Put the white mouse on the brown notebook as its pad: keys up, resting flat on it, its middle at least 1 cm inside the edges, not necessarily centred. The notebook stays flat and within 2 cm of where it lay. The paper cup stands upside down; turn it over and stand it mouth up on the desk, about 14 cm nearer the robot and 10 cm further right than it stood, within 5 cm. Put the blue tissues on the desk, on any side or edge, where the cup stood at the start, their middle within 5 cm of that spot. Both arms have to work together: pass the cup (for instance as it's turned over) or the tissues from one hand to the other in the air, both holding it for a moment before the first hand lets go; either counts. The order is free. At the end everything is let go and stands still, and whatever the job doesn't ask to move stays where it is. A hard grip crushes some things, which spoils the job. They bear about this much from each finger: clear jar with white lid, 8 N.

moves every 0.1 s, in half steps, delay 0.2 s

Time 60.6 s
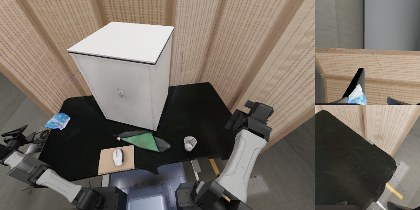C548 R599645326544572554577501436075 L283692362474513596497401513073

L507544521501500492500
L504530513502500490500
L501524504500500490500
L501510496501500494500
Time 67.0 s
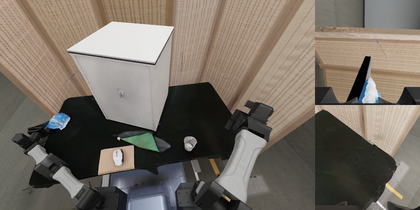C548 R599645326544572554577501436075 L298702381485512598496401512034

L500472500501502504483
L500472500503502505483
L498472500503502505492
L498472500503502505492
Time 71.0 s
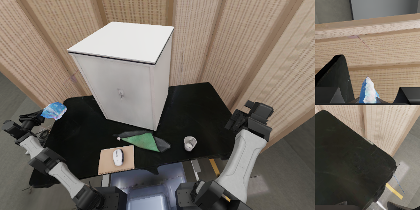C548 R599645326544572554577501436075 L302675388490503599510401504027

L498460498505498507490
L497460495505498505490
L497460495505498507490
L497460495505498507490
L498460498505498507490
L498460498505498507490
L499458496505498507490
L497458495505498507490
L497460495507498509490
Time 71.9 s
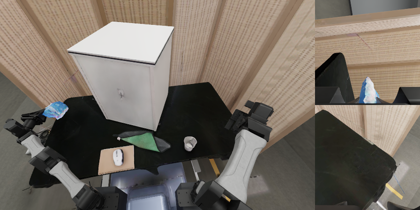C548 R599645326544572554577501436075 L304675389491503600510401504027

L496466497505498507490
L496466497505498507490
L496468497505498507490
L496468497505498507490
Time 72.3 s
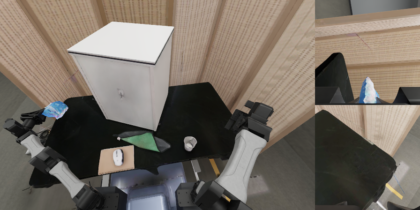C548 R599645326544572554577501436075 L304674389491503600510401504027

L496470497505498505490
L497470495503498505490
L497470495503498505490
L496470497503498505490
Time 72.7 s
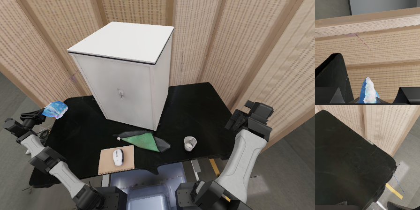C548 R599645326544572554577501436075 L304674389491502600511401503027

L496468497505498507490
L496468497505498507490
L496466497505498507490
L495464495503498507490
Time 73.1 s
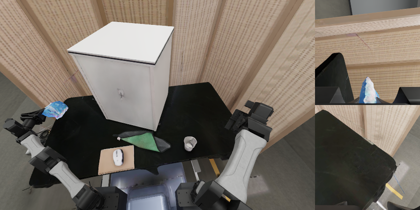C548 R599645326544572554577501436075 L304674389491503600510401504027

L493456495503496507490
L491446493501494508490
L489434490500494510490
L486422486500492514490
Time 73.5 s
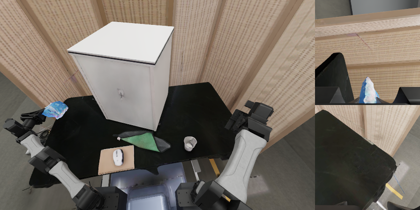C548 R599645326544572554577501436075 L304674389491504600509401504027

L485412481500490514490
L484410475498488516490
L485412469498486516490
L484408459499484522490
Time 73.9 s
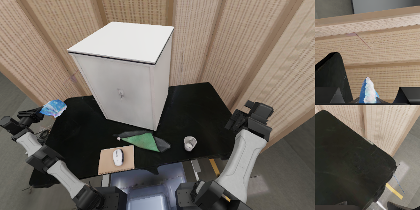C548 R599645326544572554577501436075 L304668389492507599510401508027

L487412451498482526490
L490442446493480521490
L494468444491480517490
L501488441490480515490
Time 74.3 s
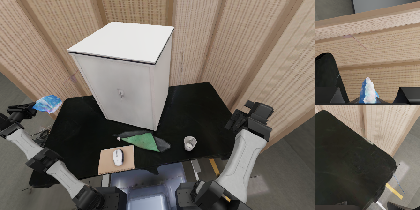C548 R599645326544572554577501436075 L307650384488510599516402511027

L508502436486482514490
L517506432486482514490
L526502425487482518490
L541488417490480525490
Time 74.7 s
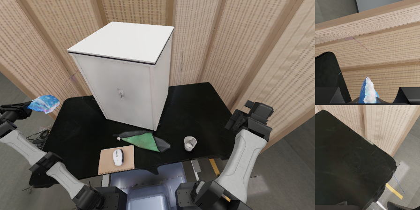C548 R599645326544572554577501436075 L312644375483517597518404520027

L566464403495478532490
L597460383491476529490
L627466358487474530490
L650466343488474537490
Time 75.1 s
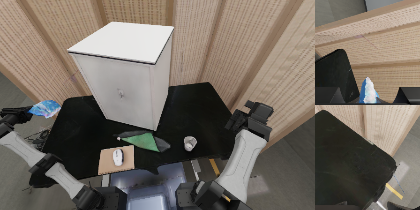C548 R599645326544572554577501436075 L313649371483526595517406529027

L642470352495474536490
L641486358493474529490
L671508338488472526490
L670518340486474522490
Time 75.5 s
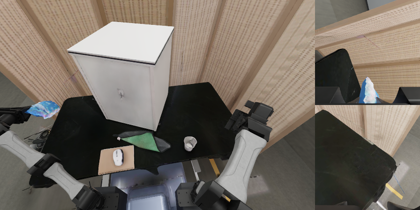C548 R599645326544572554577501436075 L314645368482527594522408531027

L674522345487474520490
L664508355493476529490
L656504370501476533490
L655516376502474527490
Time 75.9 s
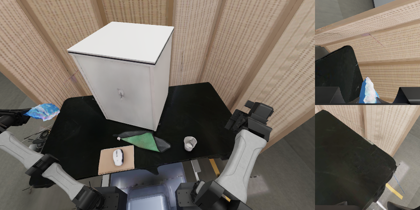C548 R599645326544572554577501436075 L316645364482534592521410537027

L654522378501474522490
L682534354496472524490
L682534354497472522490
L682534354497472522490
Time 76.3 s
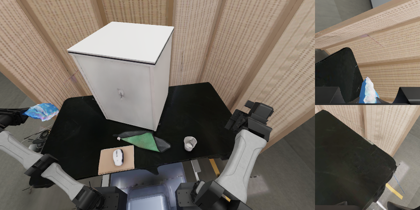C548 R599645326544572554577501436075 L316643363481533593524410537027

L682534354497472522490
L682534354496472524490
L682534354496472524490
L682534354496472524490
L682534354496472524490
L682534354496472524490
L682534354496472524490
L682534354496472524490
L682534354496472524490
L682534354496472524490
L682534354496472524490
L682534354496472524490
L682534354496472524490
L680534354496472524490
L680534354496472524490
L680534354496472524490
L680534354496472524490
L679534352496472524490
L681534352496472524490
L679534352496472524490
L681534352496472524490
L681534352496472524490
L681534352496472524490
L681534352496472524490
L681534352496472524490
L681534352496472524490
L681534352496472524490
L681534352496472524490
L681534352496472524490
L706548331492470527490
L731562311488470528490
L754576294483470530490
L773588279481468531490
L791600266477468533490
L805610256475468533490
L814618247474468535490
L821624242472468534490
L823626242472468534490
L823626240472468534490
L823626240472468534490
L823626242472468534490
L823626240472468534490
L823626240472468534490
L823626240472468534490
L823626240472468534490
L823626240472468534490
L823626240472468534490
L823626240472468534490
L823626240472468534490
L823626240472468534490
L823626240472468534490
L823624240472468534490
L487486508500500502490
L472476514
L465480517
L463502519491500482490
L465542519486500472490
L467582517481500465490
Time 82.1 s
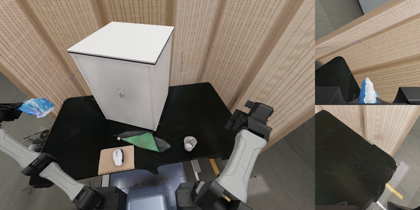C548 R599645326544572554577501436075 L313631365478523595537412530027

L469604515478500460490
L476606512478500460490
L485596508479500464490
L489586506481500467490
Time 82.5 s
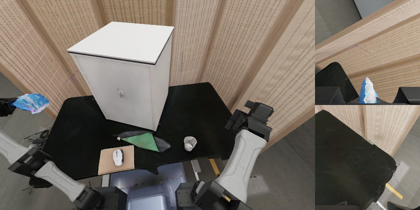C548 R599645326544572554577501436075 L310627367478521595538412529027

L493582503483500469490
L496586499481500469490
L500592498481500467490
L503598496481500467490
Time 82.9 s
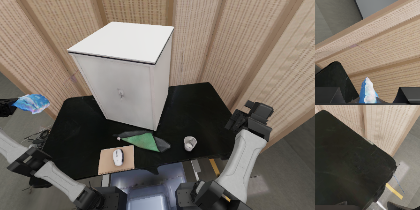C548 R599645326544572554577501436075 L310627367478522595537412529027

L511606494481500467490
L520610489483500469490
L560618467480496475490
L593624450477494478490
